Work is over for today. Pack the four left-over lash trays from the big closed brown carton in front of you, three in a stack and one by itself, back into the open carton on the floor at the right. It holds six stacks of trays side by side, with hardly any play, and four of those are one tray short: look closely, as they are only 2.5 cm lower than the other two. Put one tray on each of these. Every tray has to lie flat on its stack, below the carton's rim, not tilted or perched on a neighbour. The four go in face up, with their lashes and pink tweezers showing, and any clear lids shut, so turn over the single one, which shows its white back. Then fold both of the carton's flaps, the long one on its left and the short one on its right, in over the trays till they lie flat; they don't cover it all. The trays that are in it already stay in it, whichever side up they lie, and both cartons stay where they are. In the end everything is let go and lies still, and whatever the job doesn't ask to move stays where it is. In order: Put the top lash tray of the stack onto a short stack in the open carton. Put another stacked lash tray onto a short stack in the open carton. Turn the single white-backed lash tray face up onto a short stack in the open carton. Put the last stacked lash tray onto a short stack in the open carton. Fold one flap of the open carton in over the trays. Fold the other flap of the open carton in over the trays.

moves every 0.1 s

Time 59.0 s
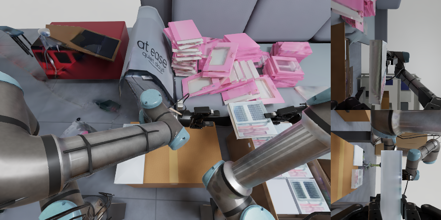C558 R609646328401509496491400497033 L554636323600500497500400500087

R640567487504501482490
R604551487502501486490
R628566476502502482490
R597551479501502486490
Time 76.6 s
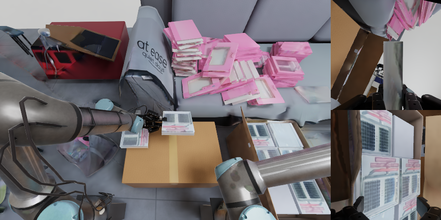C558 R709701298431572500428431500087 L502666337600500497501409541030

L606453497523499499490
L613448486524499499490
L613446475524499499490
L588456477519500500490
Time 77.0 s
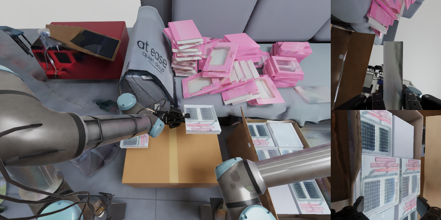C558 R709701298431572500428431500087 L530655334600500497500402522030

L588454470520500500490
L580456467518500500490
L572459466517500500490
L557467471513500499490
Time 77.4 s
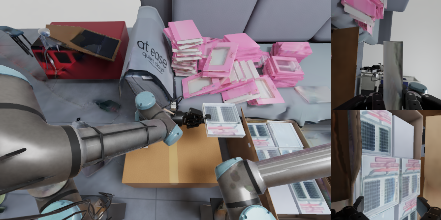C558 R709701298431572500428431500087 L549645327600500497501400507030

L538477479509500499490
L523485487506500499490
L512491493503500500490
L506494497
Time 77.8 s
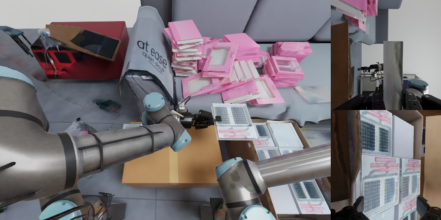C558 R709701298431572500428431500087 L556641323600500497500400501030

L503496499
L502497499
L501498500
hold
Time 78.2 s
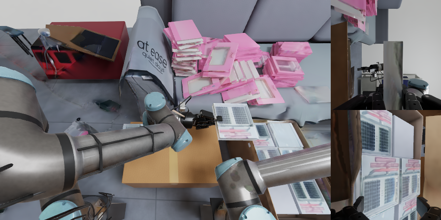C558 R709701298431572500428431500087 L557640323600500497500400500030

hold
R493496503500500502500
R470485513501499507500
R436469527503498513500
R395449542505498521500
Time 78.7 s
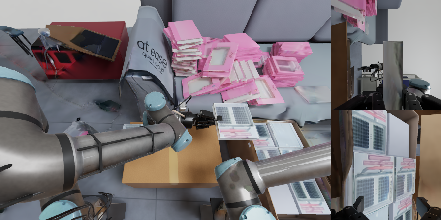C558 R703698301427569500431427499087 L557640323600500497500400500030

R406455537504498519500
R377439543504498525500
R406453531503499519500
R375436536503499525500
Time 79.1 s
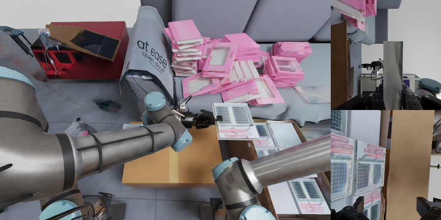C558 R677685310416555501445416495087 L557640323600500497500400500030

R403450526502499519500
R371433529502500525500
R400448521501500520500
R372432522500501525500
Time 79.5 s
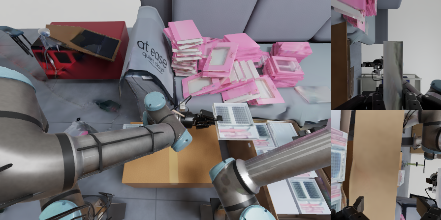C558 R650671317408538502462408494087 L557640323600500497500400500030

R401448516499501519500
R378435515498501524500
R407450510498501518500
R391442508497502521500
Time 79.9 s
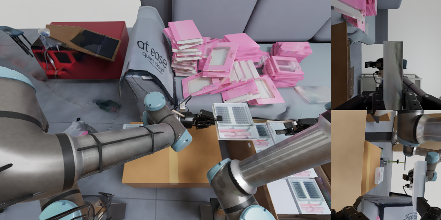C558 R624656321402522502478403495087 L557640323600500497500400500030

R387440504496502522500
R409452502496502518500
R415455500496502517500
R435466499496501513500
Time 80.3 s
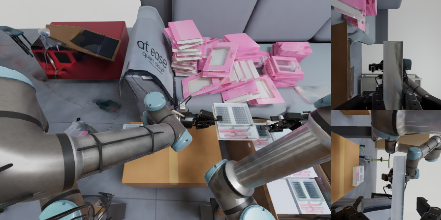C558 R601644322400506504494400498087 L557640323600500497500400500030

R454477499497501509500
R471486499498500506500
R484492500499500503500
R492496500
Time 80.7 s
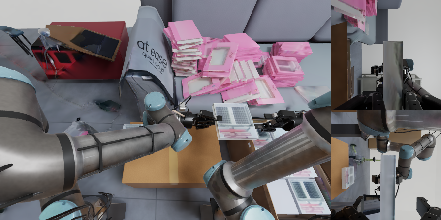C558 R593640321400501504499400500087 L557640323600500497500400500030

R496498500
R498499500
hold
hold
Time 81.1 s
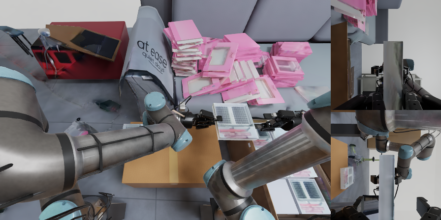C558 R592639321400500504500400500087 L557640323600500497500400500030

hold
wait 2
R495503501500500500472
R490504503500499500472
R489504503500499500472
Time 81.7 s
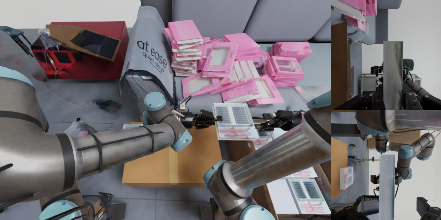C558 R591639322400500504500400500080 L557640323600500497500400500030

R487504503
R486504503500499500486
R489503502
R488502501
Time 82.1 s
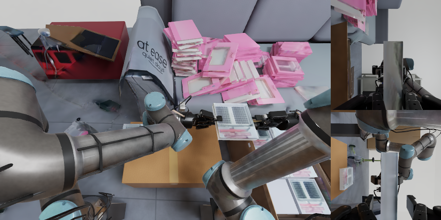C558 R588640322400500503500400500059 L557640323600500497500400500030

R488501501
R491501500
R490501500
R490500500
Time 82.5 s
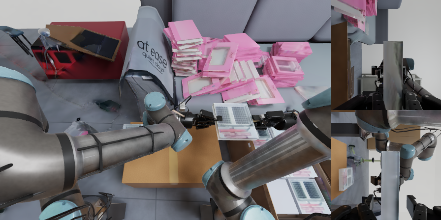C558 R585641322400500503500400500059 L557640323600500497500400500030

R491500501
R493500501
R496500501
R498500500500500500460
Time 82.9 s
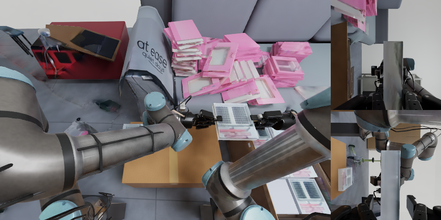C558 R584640323400500503500400500059 L557640323600500497500400500030

R499500500500500500460
R499500500500500500460
hold
R499501500500500500460
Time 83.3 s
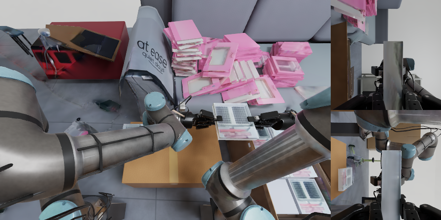C558 R583641323400500503500400500030 L557640323600500497500400500030

R499500500500500500470
R500500500500500500470 L500500500500500500540
R500500500500500500470 L500499500500500500540
L500499500500500500540
